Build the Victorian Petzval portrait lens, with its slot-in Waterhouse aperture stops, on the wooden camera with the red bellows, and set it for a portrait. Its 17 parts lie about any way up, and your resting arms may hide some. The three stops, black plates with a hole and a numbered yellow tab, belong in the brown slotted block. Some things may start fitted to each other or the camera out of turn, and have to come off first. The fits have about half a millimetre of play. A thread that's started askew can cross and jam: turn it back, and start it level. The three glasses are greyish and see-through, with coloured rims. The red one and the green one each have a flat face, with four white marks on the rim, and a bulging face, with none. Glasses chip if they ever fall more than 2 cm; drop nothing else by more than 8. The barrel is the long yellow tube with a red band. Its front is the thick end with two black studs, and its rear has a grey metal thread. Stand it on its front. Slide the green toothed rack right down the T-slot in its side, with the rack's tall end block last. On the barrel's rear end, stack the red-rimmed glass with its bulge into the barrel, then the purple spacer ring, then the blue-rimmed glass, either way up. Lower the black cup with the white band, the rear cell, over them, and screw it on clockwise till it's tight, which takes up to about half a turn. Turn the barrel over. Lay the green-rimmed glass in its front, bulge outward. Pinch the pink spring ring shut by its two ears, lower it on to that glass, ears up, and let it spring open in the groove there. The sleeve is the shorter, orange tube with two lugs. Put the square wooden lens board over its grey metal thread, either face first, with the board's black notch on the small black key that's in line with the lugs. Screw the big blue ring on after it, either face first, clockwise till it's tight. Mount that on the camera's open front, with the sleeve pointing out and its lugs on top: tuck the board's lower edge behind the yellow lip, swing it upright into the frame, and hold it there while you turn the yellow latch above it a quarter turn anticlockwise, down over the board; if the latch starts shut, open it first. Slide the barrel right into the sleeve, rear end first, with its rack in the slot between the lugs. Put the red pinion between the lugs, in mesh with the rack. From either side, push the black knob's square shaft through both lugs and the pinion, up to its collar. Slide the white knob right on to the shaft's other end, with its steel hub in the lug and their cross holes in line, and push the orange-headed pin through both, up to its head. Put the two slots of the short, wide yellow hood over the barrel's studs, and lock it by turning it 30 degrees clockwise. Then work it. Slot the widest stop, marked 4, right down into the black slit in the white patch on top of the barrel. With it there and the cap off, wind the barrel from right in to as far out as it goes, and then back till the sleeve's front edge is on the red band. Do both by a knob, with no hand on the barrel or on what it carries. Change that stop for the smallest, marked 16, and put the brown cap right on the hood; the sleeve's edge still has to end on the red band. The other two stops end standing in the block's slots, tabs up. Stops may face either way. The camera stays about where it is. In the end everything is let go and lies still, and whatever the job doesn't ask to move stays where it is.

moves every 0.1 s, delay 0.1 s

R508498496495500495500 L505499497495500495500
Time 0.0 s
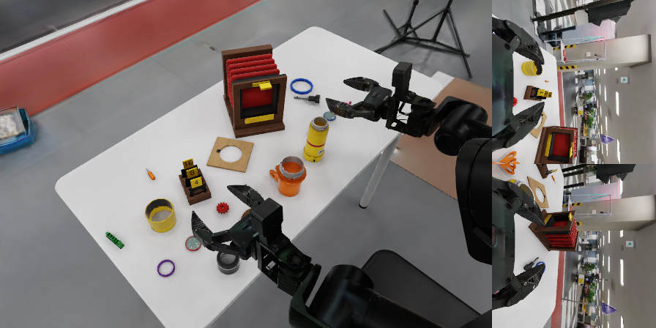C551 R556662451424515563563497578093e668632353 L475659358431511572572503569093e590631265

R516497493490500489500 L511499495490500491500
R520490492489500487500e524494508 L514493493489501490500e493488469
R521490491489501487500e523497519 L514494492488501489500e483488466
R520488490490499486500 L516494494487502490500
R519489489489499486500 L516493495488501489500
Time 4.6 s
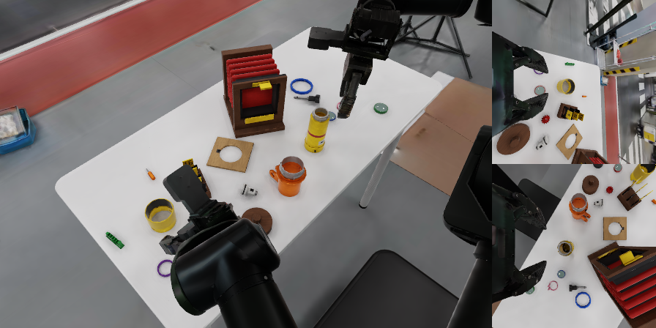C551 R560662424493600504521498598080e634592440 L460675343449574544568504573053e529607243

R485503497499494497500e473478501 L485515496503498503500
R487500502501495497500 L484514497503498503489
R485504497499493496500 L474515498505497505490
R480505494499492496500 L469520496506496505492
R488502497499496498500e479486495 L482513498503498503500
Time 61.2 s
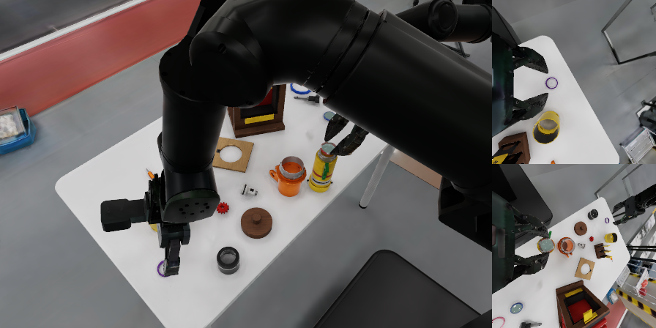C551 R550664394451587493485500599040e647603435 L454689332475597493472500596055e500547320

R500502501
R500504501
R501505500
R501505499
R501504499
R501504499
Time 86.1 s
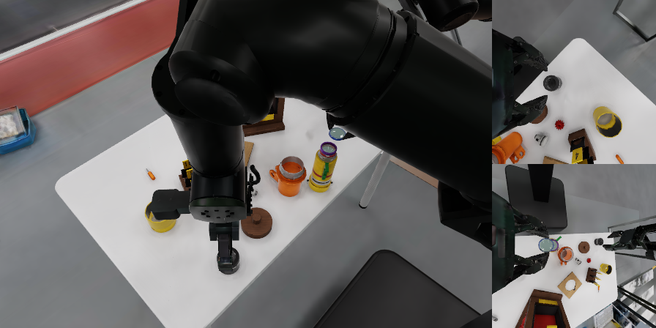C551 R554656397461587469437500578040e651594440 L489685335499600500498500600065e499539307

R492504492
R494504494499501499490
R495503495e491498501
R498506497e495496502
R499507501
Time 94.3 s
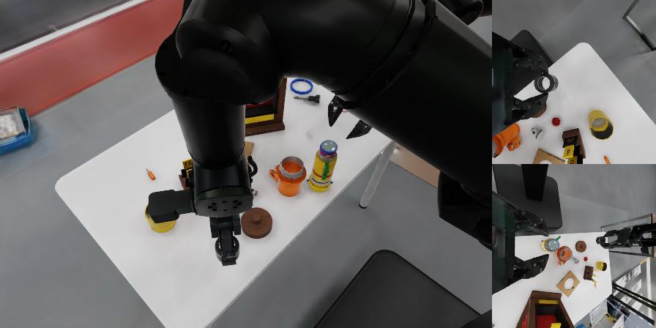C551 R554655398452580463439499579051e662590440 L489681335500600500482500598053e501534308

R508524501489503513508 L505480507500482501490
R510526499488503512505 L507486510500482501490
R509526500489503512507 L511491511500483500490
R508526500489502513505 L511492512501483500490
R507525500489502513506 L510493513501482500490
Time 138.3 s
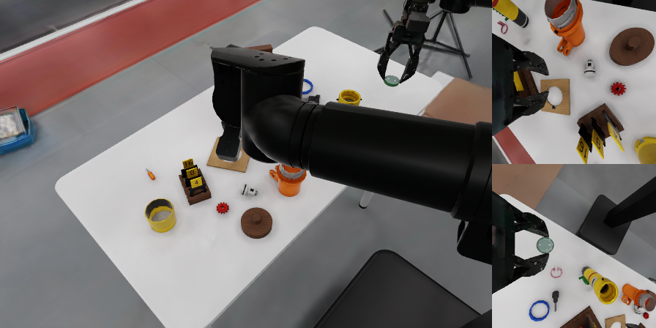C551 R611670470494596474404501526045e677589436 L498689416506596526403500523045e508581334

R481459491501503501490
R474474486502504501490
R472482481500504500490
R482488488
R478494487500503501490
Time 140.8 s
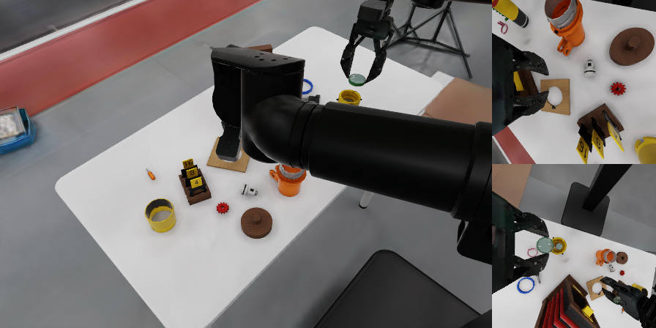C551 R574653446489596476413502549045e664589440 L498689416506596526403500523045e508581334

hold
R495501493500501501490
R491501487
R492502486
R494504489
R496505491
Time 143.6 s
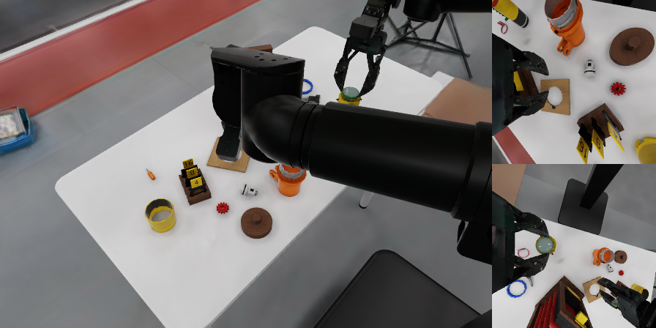C551 R570659439488596477414501550045e661591440 L498689416506596526403500523045e508581334

R500503500
R500503500
R500502500
R500502500
R500502500
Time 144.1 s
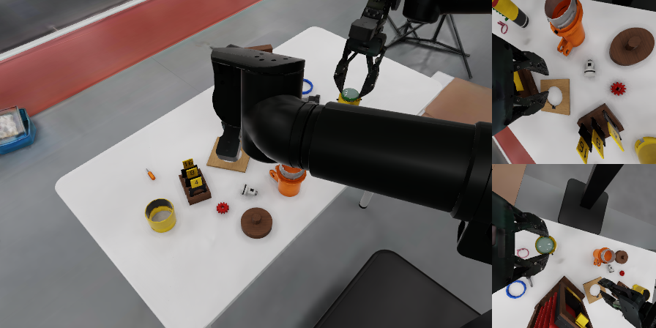C551 R570660439488596477414501550045e661591440 L498689416506596526403500523045e508581334

R500503499
R500503499
R500503500
R500500500
hold
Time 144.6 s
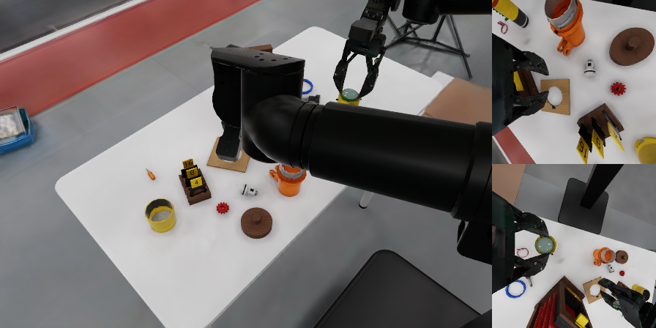C551 R570661439488596477414501550045e661591440 L498689416506596526403500523045e508581334

R500499500
R501499500
hold
R500499500500500500514
R500499500500500500512
R501499500500500500510
hold
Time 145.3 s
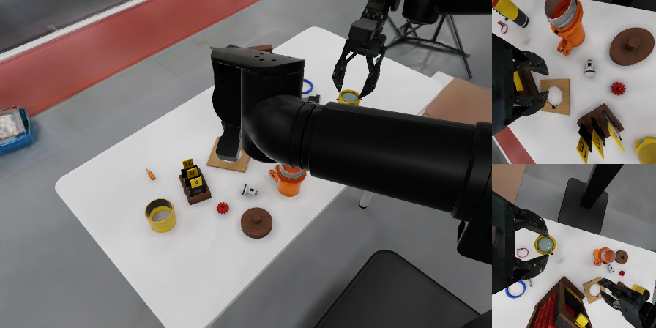C551 R570661439488596477414501550053e661591440 L498689416506596526403500523045e508581334

hold
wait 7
R501488503
R503476506
R504474514501505502500
R506480517500510503500
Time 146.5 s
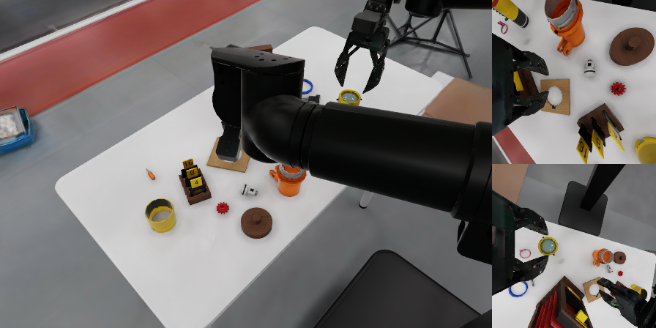C551 R571655440488596476414502551056e663590440 L498689416506596526403500523045e508581334

R509497518499514503500
R510513516499517503500
R512521514499518503494
R511521514499517503494
R511520514498517503493
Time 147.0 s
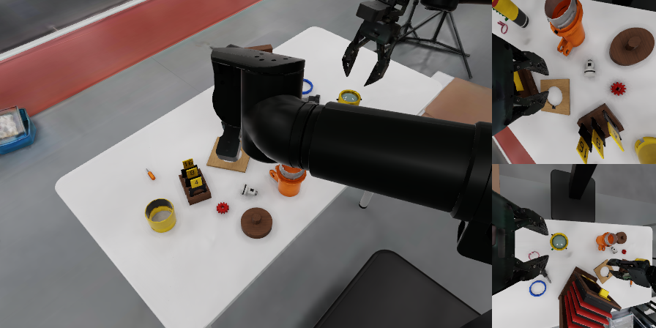C551 R575657449475595480432497573054e671588439 L498689416506596526403500523045e508581334

R511521514498518503500
R512521516499518503495
R513521515498518503500
R513521515498518503495
R513521516499518503500
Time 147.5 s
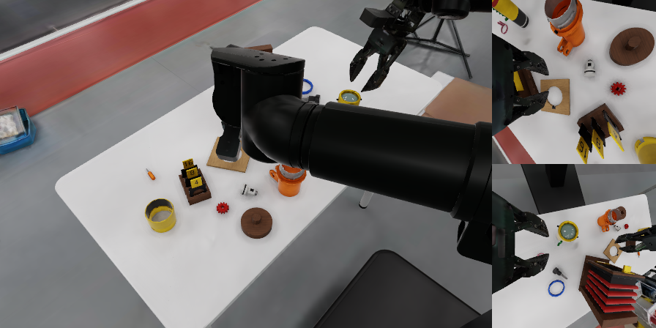C551 R580667456464592487459496591046e678591435 L498689416506596526403500523045e508581334

R512521516499518503495
R512521515498518503500
R512522514498518503500
R512522515498517503500
R508514508498510502500
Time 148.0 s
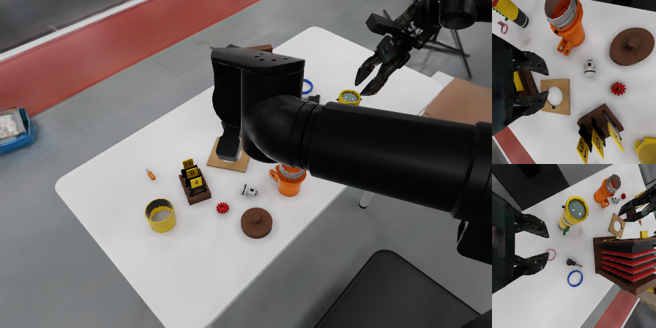C551 R585677465456590499490497599041e683595430 L498689416506596526403500523045e508581334

R507511507499509502495
R505511509500511503495
R506513508499510502500
R504509505499507501500
R504507505499506501500
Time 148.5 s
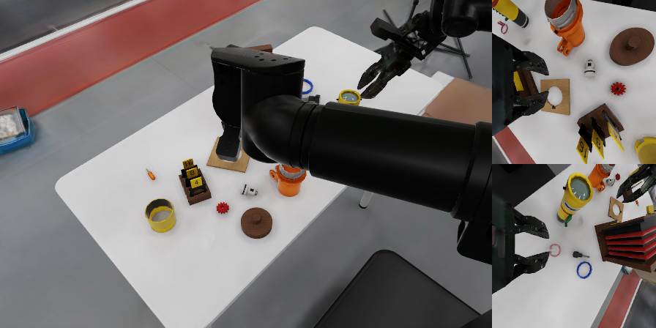C551 R588683469453588505508498600037e685600426 L498689416506596526403500523045e508581334

R503507505499506501500
R504507505499505501500
R503506504499505501500
R503506505500506501500
R503506504500505501500
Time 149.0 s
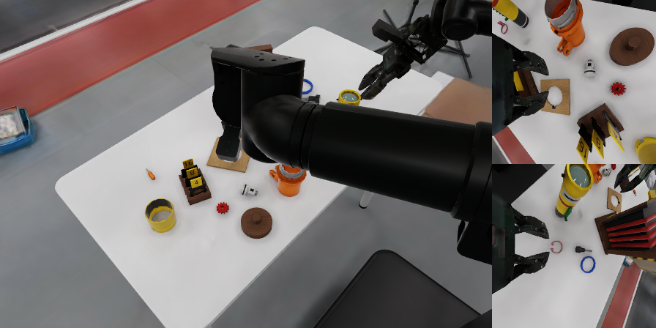C551 R590685471452587508516499599037e685602424 L498689416506596526403500523045e508581334

R503505502499503501500
R501503501
hold
hold
hold
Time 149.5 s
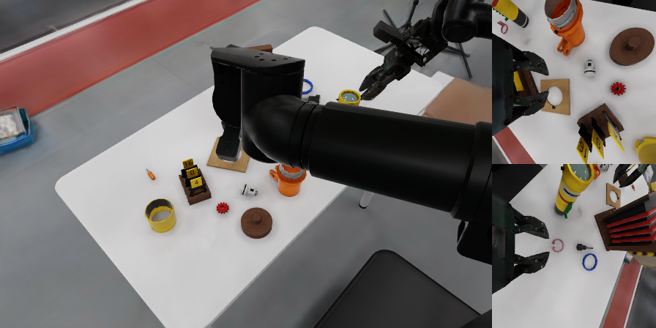C551 R590687472451587510521500598037e685604423 L498689416506596526403500523045e508581334

R495508501
R492514501500501500500
R492513499
R493510501
R494509503
R494508501
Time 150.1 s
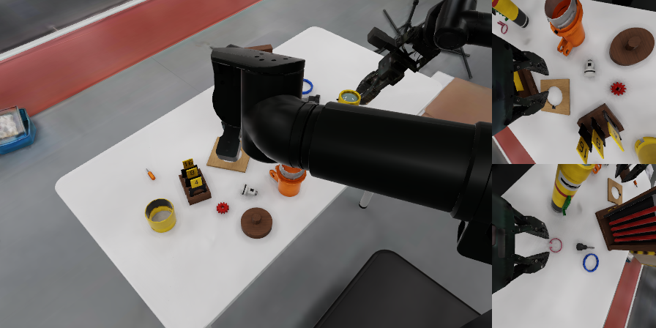C551 R588692473452587511522500598037e682607422 L498689416506596526403500523045e508581334

R496505500
R496505500
R496506501
R495506500
R496506501
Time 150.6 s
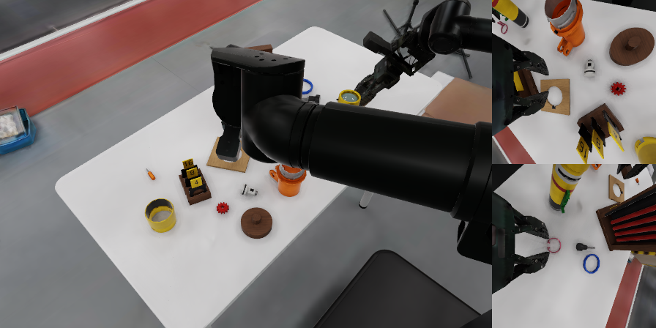C551 R586695473452587511522500598037e679609422 L498689416506596526403500523045e508581334

R497504500
R499502500
hold
R499500500501501500463
R499500500500501500463
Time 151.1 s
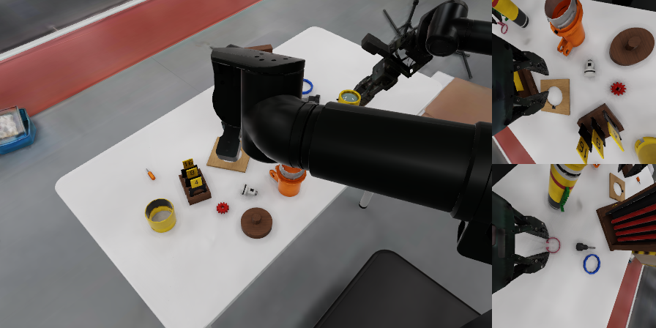C551 R585697473452587511522500598032e678610422 L498689416506596526403500523045e508581334

R499500499500500500473
R500500500500500500491
R501500499500500500491
R501500500500500500491
R500500500
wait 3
R500489500
R500477500
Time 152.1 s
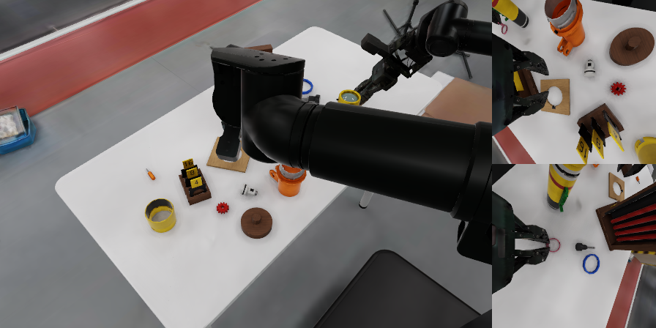C551 R585696473452587511522500597010e678610422 L498689416506596526403500523045e508581334

R500462502
R500455502501499500491
R499450503501498500491
R498447503501497501491
R497444504502497501491
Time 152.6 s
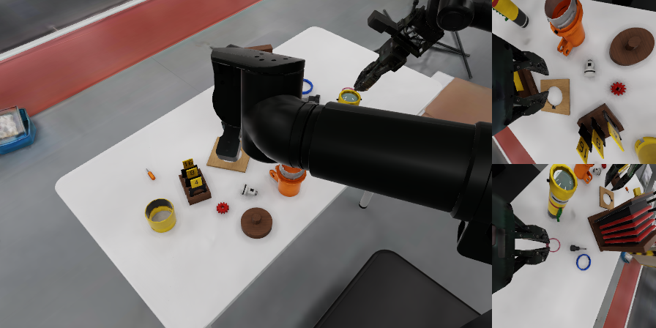C551 R585677472452587509521501598010e681603426 L498689416506596526403500523045e508581334

R498445503501498500491
R495448492501494501491
R493451482502489501491
R493469472502487500491
R493483469502487500491e509478505
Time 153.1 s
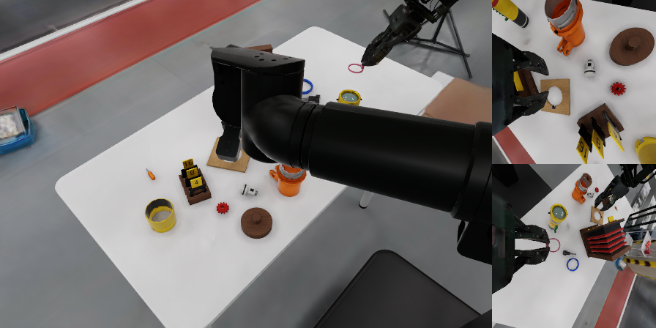C551 R583652467451587504509500600010e683594431 L498689416506596526403500523045e508581334

R495494471500489500491e508481504
R497497477501490500491
R496499474500489500491
R496501476500490499491
R498502481500493499491
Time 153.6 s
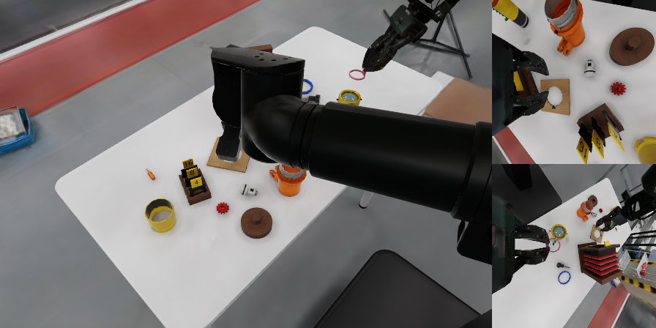C551 R581649453450587495489500599010e685587432 L498689416506596526403500523045e508581334

R497499485500494500491
R498499488500495500491
R498500490501496500491
R498500492501497500491
R498500492500497500491
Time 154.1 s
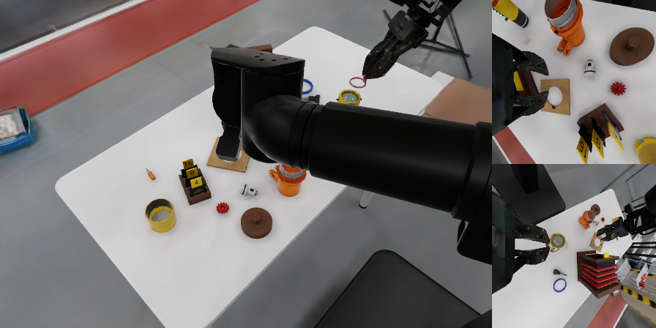C551 R580649446451587490480500598010e685586433 L498689416506596526403500523045e508581334

R498499493500497500491
R498499493500497500491
R499499494
R500500497
Re502495501
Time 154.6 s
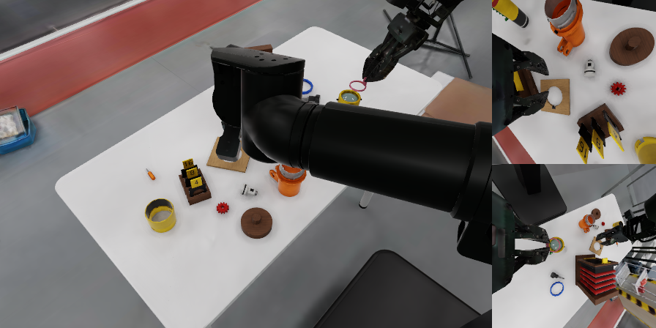C551 R579649442452587488476500597010e685586433 L498689416506596526403500523045e508581334

Re502495501
hold
hold
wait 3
R495503499501499500491
R491505498
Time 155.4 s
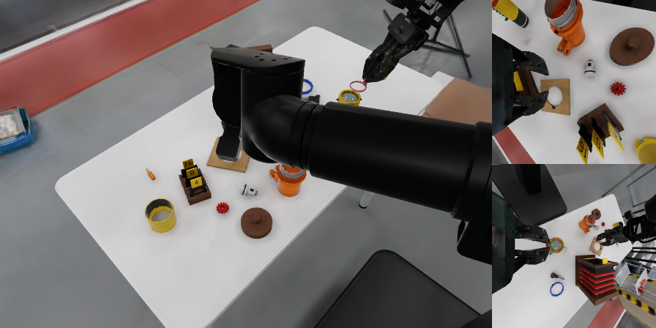C551 R579649443452587489476499597010e685585433 L498689416506596526403500523045e508581334

R491505496
R493504497
R496503498
R498504499
R499506500
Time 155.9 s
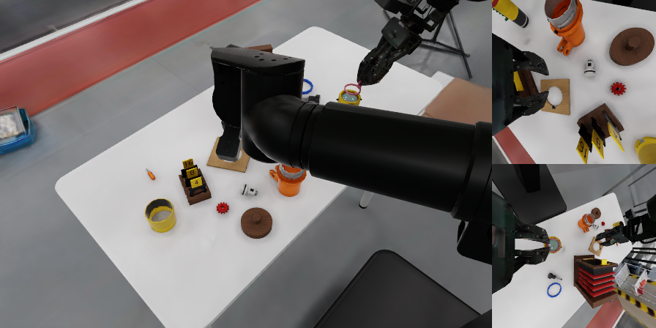C551 R576651442452587489475499597010e682588434 L498689416506596526403500523045e508581334

R499507499
R500507498
R500505498
R500503498
hold
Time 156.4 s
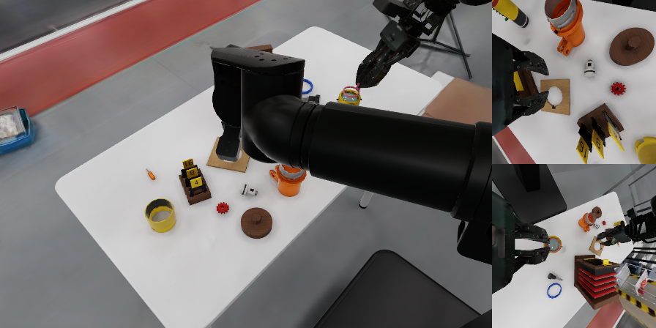C551 R575654442452587489475499597010e682589434 L498689416506596526403500523045e508581334

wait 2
R500502499
R500503499
R500504499
R500504499
R500503499
hold
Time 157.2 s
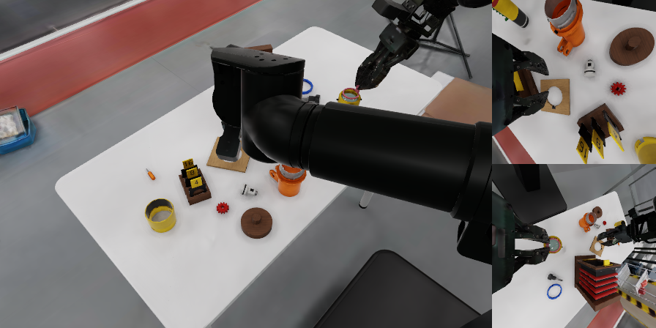C551 R575655442452587489475499597010e682590433 L498689416506596526403500523045e508581334

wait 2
R500501499
R500502500
R500503500
R500503499
R500503499
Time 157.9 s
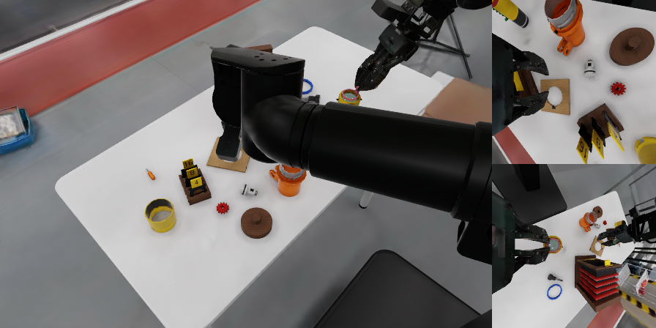C551 R575656441452587489475499597010e682590433 L498689416506596526403500523045e508581334

R500502500
R500502500
R501502500
R501503500
R501503500
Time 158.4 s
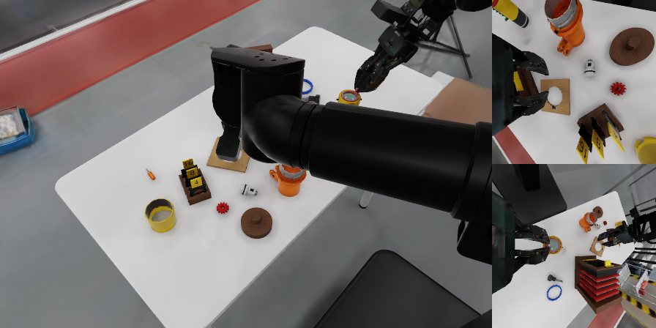C551 R575657441452587489475499597010e682590433 L498689416506596526403500523045e508581334

R500502500
R500502500
R500502500
R500502501
R501503501
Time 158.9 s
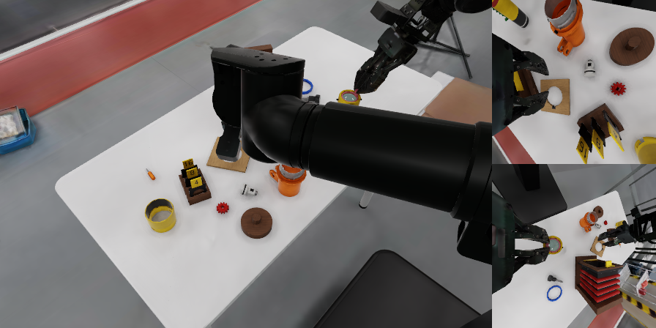C551 R575658441452587489475499597010e682591433 L498689416506596526403500523045e508581334

R500500500
R500500500
R500499500
R501499500
hold
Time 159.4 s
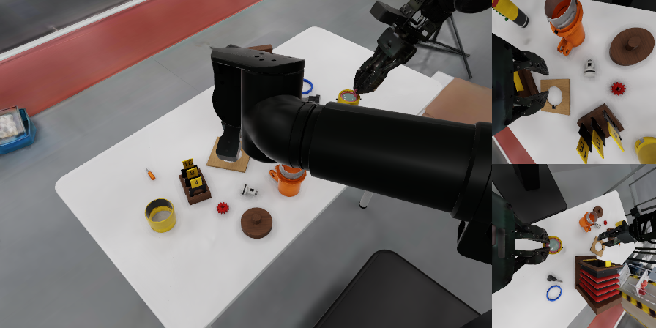C551 R575658441452587489475499597010e682591433 L498689416506596526403500523045e508581334

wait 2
R501499500500500501523
R501499500500500501523
R501500500500500500518
R500499500500500500507
hold
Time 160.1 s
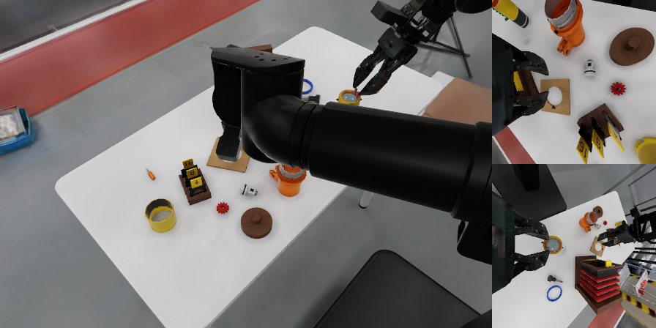C551 R575658441451587488475499597030e682590433 L498689416506596526403500523045e508581334

hold
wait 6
R505490502 L500508502
R510481503 L500514504
R509484504 L501513502
R508488503 L500510500
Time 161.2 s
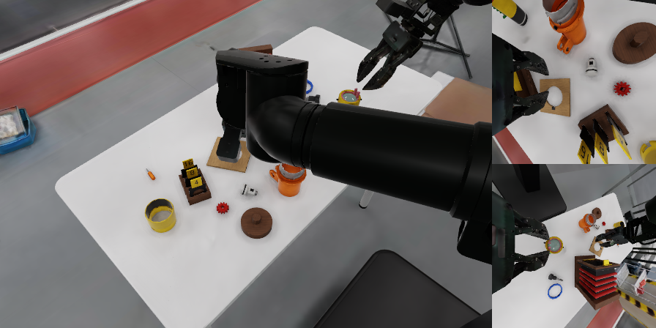C551 R577653442451586488475499597031e684587433 L498692417506596526403500523045e509583335

R508489501 L500508501
R507489502 L500508501
R505491501 L500507501
R504493501 L500506500
R503496501 L500504500
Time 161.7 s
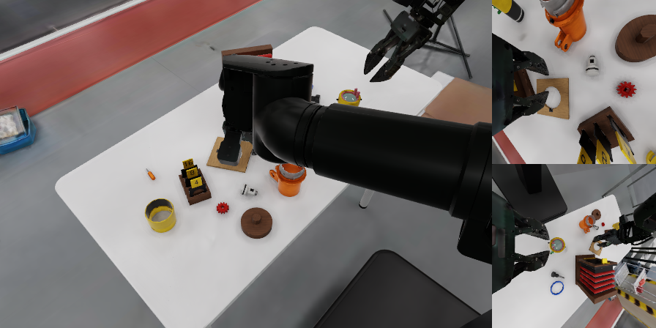C551 R580648443451587489476499597031e687582433 L498695418506596526403500523045e512585337

L500505501
L500507501
L501508501
L500507500
L500503500
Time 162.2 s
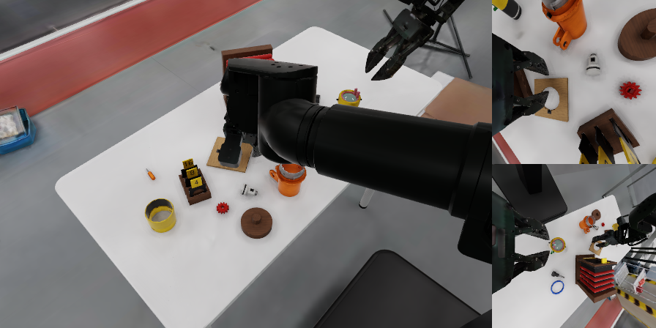C551 R581647443451587489475499597031e688581433 L498698419506596526403500523045e514587339

hold
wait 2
L500502500
L500503500
L500504499
L499504499
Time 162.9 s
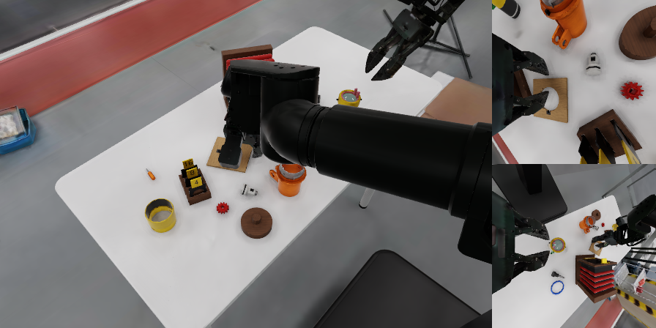C551 R581647443451587489475499597031e688581433 L498699419506596526403500523045e514588339

L500503499
L500503500
L500503500
L500504499
L500500500
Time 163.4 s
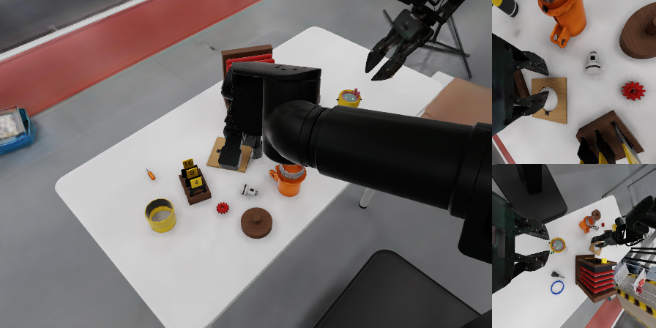C551 R581647443451587489475499597031e688581433 L498701419506596526403500523045e515588339

hold
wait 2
L500499498
L500497497499499500500
L499497498
L499498501
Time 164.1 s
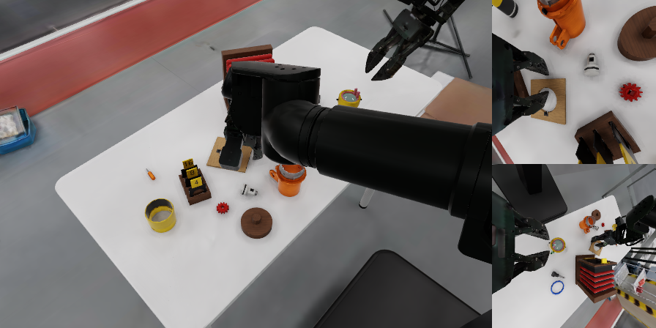C551 R581647443451587489475499597031e688581433 L498700418506597525402500522045e515588339

L499499501501500500460
L499499501501500500460
L499499501500500500466
L501500500500500500478
L500500500500500500477
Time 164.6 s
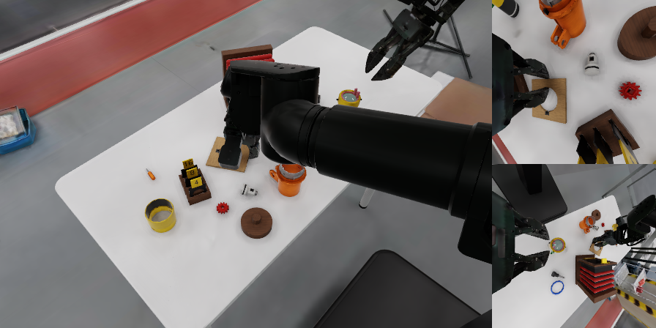C551 R581647443451587489475499597031e688581433 L498700419505597525402500522024e514588339

L500500500500499500477
hold
hold
hold
hold
